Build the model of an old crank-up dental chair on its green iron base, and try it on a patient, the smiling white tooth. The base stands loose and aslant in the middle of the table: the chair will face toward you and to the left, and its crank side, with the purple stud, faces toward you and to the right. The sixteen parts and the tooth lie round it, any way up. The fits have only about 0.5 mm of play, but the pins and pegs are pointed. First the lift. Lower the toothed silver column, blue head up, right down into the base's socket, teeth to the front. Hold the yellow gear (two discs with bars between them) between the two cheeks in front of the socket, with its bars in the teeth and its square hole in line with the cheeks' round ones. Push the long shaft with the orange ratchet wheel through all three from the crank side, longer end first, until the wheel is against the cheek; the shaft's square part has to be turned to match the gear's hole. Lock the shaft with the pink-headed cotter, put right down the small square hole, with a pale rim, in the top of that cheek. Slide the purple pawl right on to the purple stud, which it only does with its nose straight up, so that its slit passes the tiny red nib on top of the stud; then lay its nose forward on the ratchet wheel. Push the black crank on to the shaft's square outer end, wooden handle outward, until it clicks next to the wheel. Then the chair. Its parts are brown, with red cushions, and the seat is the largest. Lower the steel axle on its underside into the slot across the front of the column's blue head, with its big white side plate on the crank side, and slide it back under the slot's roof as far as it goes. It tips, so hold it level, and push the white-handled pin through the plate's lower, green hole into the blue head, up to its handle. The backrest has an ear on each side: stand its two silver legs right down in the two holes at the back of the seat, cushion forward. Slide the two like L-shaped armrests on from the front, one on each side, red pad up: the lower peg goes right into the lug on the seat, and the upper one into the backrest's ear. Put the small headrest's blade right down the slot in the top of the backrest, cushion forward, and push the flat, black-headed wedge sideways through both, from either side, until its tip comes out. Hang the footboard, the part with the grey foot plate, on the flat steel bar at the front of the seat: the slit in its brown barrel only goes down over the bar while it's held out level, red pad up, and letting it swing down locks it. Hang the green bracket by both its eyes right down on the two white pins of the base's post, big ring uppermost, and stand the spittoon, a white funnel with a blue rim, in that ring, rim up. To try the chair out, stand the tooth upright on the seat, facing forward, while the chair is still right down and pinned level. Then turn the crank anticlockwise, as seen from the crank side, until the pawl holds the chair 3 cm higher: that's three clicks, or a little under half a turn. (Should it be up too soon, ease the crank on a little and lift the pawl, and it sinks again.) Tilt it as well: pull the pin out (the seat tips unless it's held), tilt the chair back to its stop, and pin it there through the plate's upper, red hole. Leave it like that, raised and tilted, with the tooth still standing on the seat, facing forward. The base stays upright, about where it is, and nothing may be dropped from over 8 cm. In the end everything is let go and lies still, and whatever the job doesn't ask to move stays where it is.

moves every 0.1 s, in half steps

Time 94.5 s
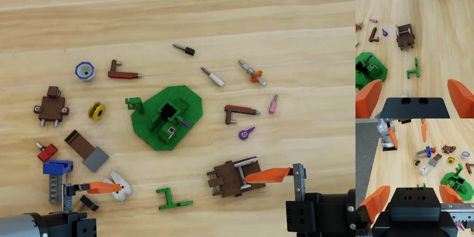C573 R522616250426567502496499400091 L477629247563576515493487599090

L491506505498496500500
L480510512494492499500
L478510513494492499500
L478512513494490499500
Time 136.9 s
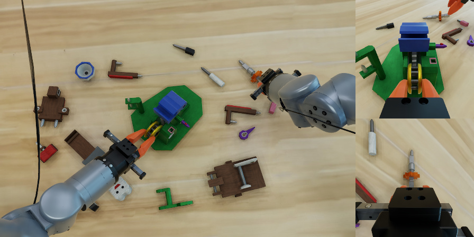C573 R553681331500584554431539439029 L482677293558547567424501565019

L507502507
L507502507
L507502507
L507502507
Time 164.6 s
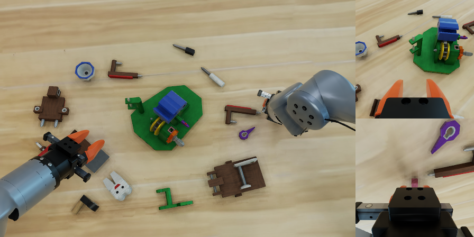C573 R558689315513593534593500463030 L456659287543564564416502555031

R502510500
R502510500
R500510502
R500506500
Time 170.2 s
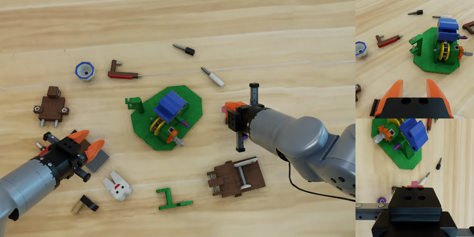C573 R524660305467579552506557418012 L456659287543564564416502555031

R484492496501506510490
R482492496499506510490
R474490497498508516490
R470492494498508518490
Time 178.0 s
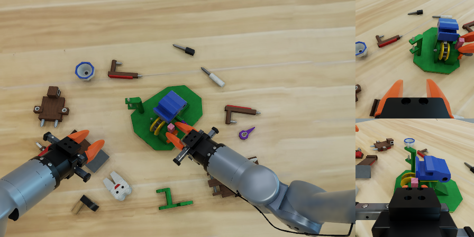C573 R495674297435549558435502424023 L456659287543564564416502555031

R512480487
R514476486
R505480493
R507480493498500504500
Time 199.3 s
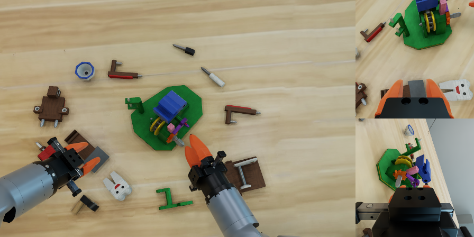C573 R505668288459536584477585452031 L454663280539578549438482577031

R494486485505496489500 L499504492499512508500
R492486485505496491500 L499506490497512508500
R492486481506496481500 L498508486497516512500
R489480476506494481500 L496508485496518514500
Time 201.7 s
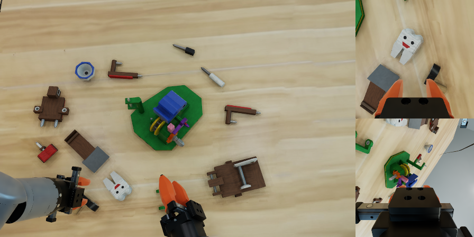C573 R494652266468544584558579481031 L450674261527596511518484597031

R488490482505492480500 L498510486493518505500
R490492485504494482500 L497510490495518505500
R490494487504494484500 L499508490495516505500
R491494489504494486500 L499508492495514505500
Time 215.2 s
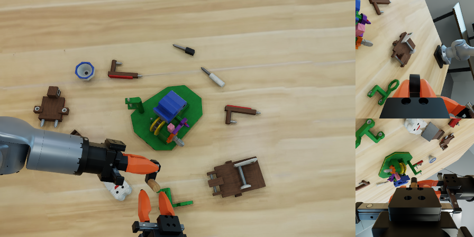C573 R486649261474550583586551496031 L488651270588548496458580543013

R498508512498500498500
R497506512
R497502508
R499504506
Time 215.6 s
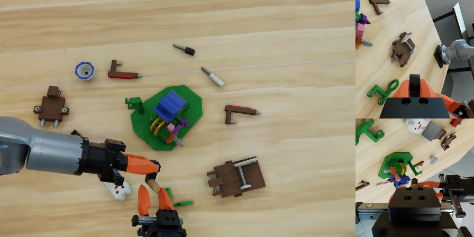C573 R486650262475551582587550496031 L488651270588548496458580543013

R497506508
R497504508
R499504508
R499506508
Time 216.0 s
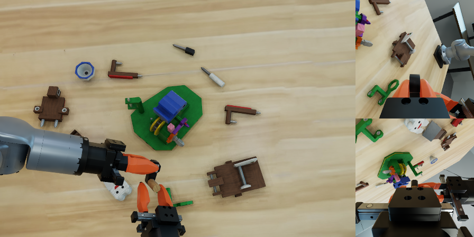C573 R486651264475551582587550496031 L488651270588548496458580543013

R499504506
R497504506
R497506508
R497506508
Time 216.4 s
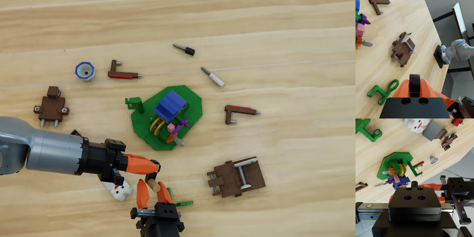C573 R485651265475551582587550496031 L488651270588548496458580543013

R497506508
R497506508
R499504506
R500502502500500500470
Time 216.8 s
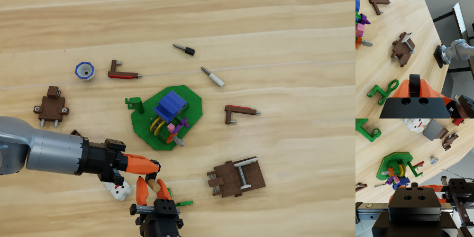C573 R485652267475551582587550496023 L488651270588548496458580543013

R500500500500500500470
R500500500500500500485
R500500500500500500487
R500500500500500500487
R500500500500500500487
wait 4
L500500500500500500514
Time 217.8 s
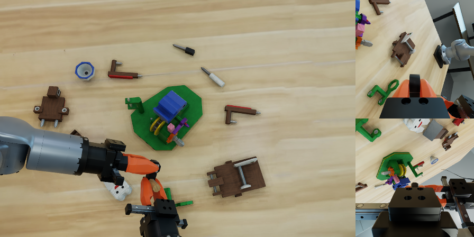C573 R485652267475551582587550496014 L488651270588548496458580543014

L500500500500500500513
L490494501500500500510
L480488501
L475486505
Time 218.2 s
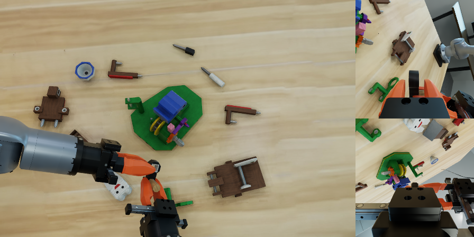C573 R485652267475551582587550496014 L486649269588548495458580543025

L475486507502498502500
L473486507501496504500
L473486507503494504500
L483492506
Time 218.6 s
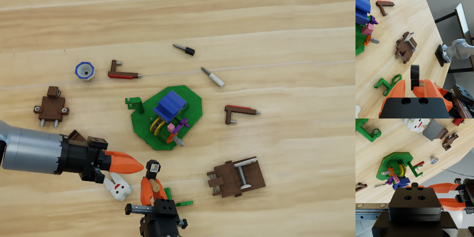C573 R485652267475551582587550496014 L481647270587550498456579543025

R502500500500500502490 L483496508503494506500
R502500498499502506490 L475498509503492510500
R502498498499502508490 L472494511505490511500
R502498496499502508490 L472494511505490511500
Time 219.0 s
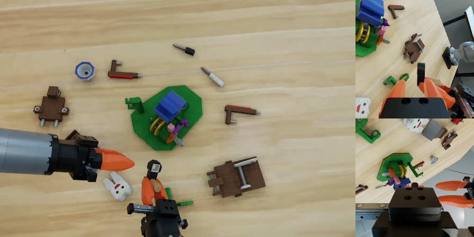C573 R485653267474550582585553494014 L476646272583556504448574542025

R502498496 L481496506503494506500
R502498498499502506490 L481498508501494506500
R502500498499504508490 L473500509501492508500
R504500499499504510490 L470496512503490508500
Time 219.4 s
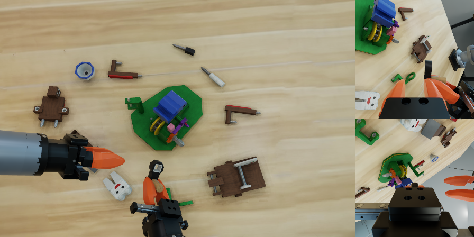C573 R486653267474550583582557492014 L472646273579561509442570540025

R504500499499502510490 L470496510503490508500
R504500499499502510490 L472496511501490508500
R502500498499504510490 L472498511501490508500
R502500498499502506490 L481498508501494504500
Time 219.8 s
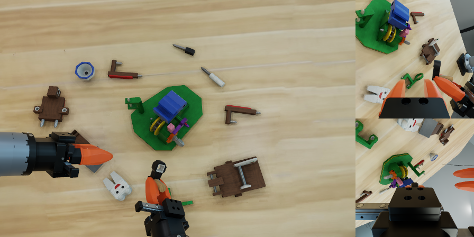C573 R487653267473549583578562489014 L466645275575565514435567537025

R502502500499502508490 L481498508503494506500
R506504501498504514490 L475500509503492508500
R508504503498506516490 L470498510503492508500
R508504503496506514490 L470498510505492511500
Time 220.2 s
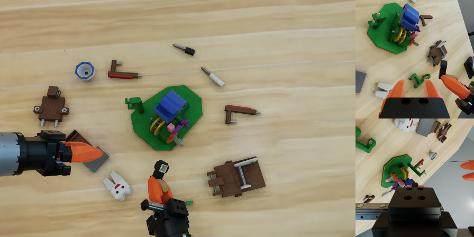C573 R488655267471548583571568486014 L461645276570569519429561535025

R506502503497506512490 L475498509503492508500
R511508507495508520490 L477498507503492506500
R515514510494510528490 L472498511503490508500
R515510510495508520490 L479498507501494506500
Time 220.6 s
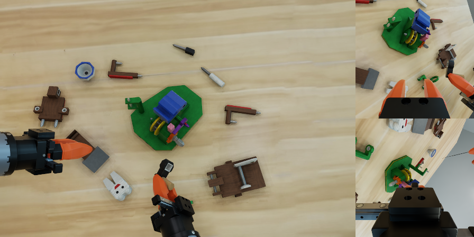C573 R490657268469546583560578479014 L456644278565572524424557533025

R515510510495508520490 L491498505
R515514512494512528490 L496502501
R515512510495508520490
R513512512495508520490
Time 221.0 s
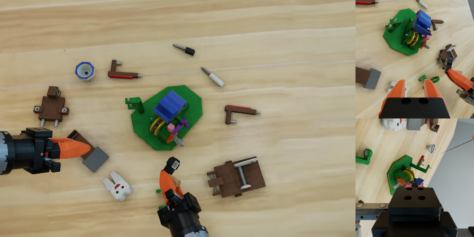C573 R492659270467544583544585472014 L456644278564572525424556533025

R514514514493510527490
R515514510494508519490
R515514510494508519490
R512516514493510525490
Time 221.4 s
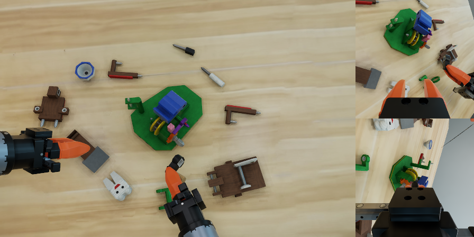C573 R495662273465542583526590465014 L455644278564573525424556532025

R515514512494508517490
R513516512494508519490
R512518514493510527490
R515518512494508517490
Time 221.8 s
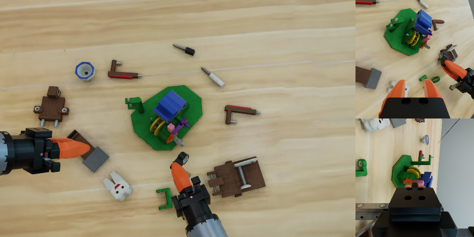C573 R498665275463541584509591460014 L455645278564573525424556532025

R513516512494506517490
R509514511493508523490
R513518512494508519490
R511514511494506517490
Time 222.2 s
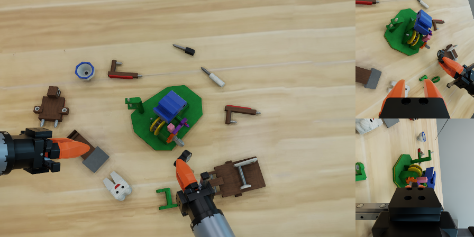C573 R499668278461539584493589455014 L455645278564573525424556532025

R511514511494506517490
R509512511494506517490
R507512509494506513490
R507510507494506513490
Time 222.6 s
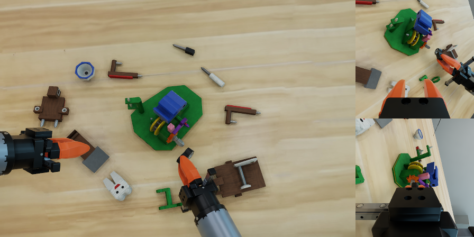C573 R501670279460538584480585452014 L455645278564573525424556532025

R505508507494504513490
R505510507494504513490
R505508507496504514490
R505508507497504512490
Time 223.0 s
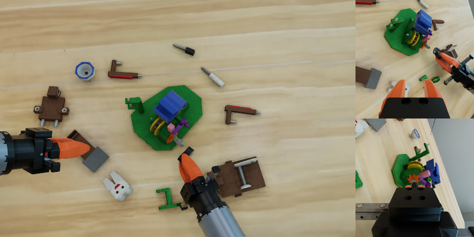C573 R501672281459537583470581450014 L455645278564573525424556532025

R505510507495504511490
R503508506494504513490
R503508508494504513490
R503508506495504511490
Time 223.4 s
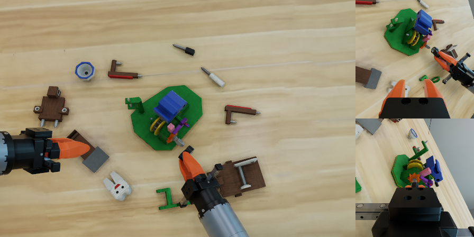C573 R502673282457536583461575447014 L455645278564573525424556532025

R501506508497504510490
R499506508497502510490
R501508508497502508490
R501506506497502506490
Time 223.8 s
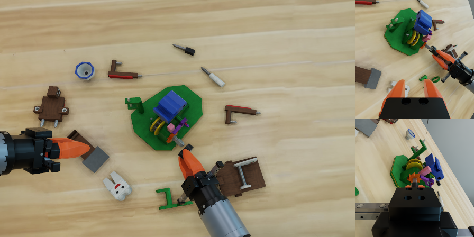C573 R501675284457535583455571446014 L455645278564573525424556532025

hold
hold
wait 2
R500500500502500498490
R500500500504500497490
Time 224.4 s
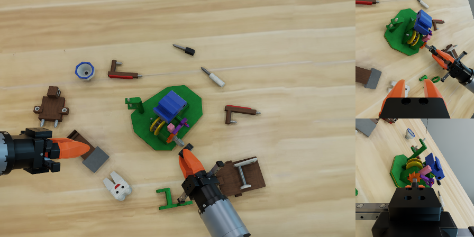C573 R502675284457535583455572447014 L455645278564573525424556532025

R498500498505500495490
R496500498505500495490
R496498498505500495490
R496500498503500494490
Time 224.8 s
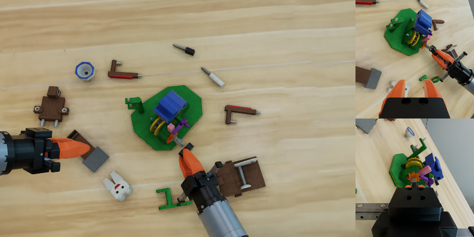C573 R502675284459534584458575449014 L455645278564573525424556532025

R492498501
R487496506
R489496509
R491498509
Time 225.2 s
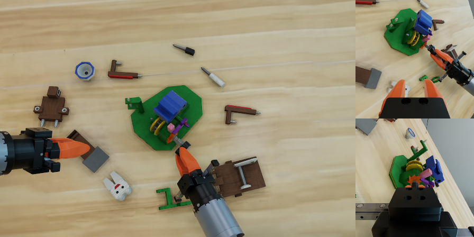C573 R500675285459534584458575449014 L455645278564573525424556532025

R493500505
R493500505
R491500507
R491500509
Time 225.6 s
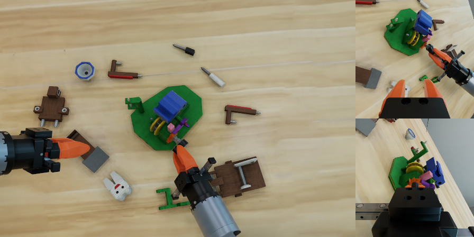C573 R498675286459534584458575449014 L455645278564573525424556532025

R493500507
R493500505
R493498505
R493498507
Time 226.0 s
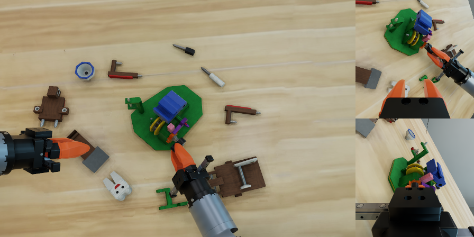C573 R497675287459534584458575449014 L455645278564573525424556532025

R491498507
R493500505
R493500505
R493498507
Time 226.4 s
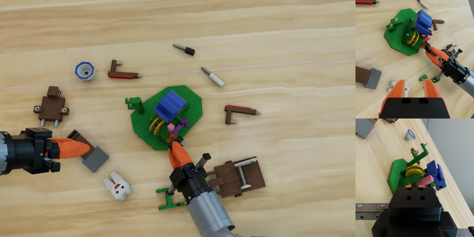C573 R496675288459534584458575449014 L455645278564573525424556532025

R493498507
R491498507
R493498505
hold
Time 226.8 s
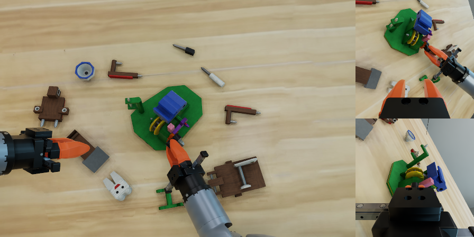C573 R494675289459534584458575449014 L455645278564573525424556532025

hold
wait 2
R500500500500500500514
R500500500500500500514
R505496491500500500510 L506498499499496496500
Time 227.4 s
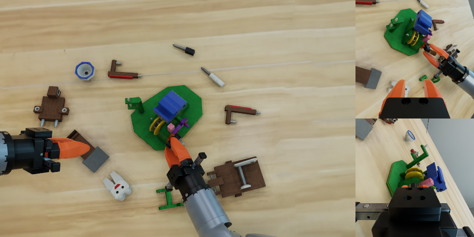C573 R495675289459534585458575449026 L455644278564572525424557532025

R511492479 L510496499495494493500
R511490473 L511496495495496495500
R511488473 L510496497493492493540
R511486475501496496500 L512496498491490491540
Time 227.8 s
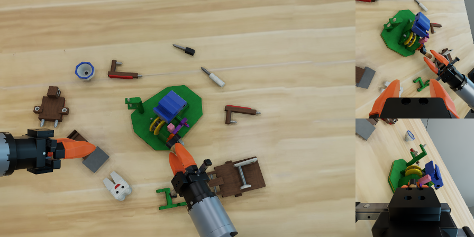C573 R497673285459534585459576449026 L457644278566570526425562524050

R511486475501496496500 L511496495489490491540
R509488479500496498500 L509496495491492493526
R510486481499492496540 L510496497491492491513
R514480484497488492540 L513496496489492489500
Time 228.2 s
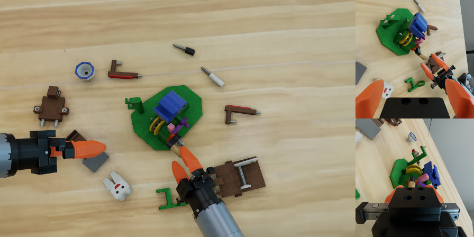C573 R499670282457537582464577447050 L460643277569567525428568514085

R514476486497488492540 L511498495489490491500
R516476488497490494530 L510496497489488491500
R517476492495490495517 L513496496491492491500
R519476494495488495506 L513496496491494493500
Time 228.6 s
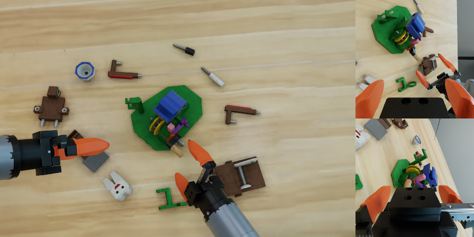C573 R502665279452542577473577442089 L462642277572565526432574503085

R521476495497490496500 L513496496491494493500
R521476495497490496500 L512496498493494491500
R517476494496490498500 L511498495493494493500
R517478496496492498500 L509498495493494493500
